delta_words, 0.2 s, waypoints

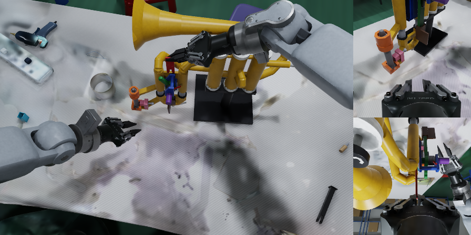R -18 660 472, -86 50 7, -8 1 -100, 4. L -126 888 374, 55 71 44, 62 0 -79, 24. Camera 1046, 0 91 42, 100 0 0

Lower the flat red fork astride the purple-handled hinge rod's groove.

R down 9 near 1 tipaway 0 close 4 L right 0 open 1
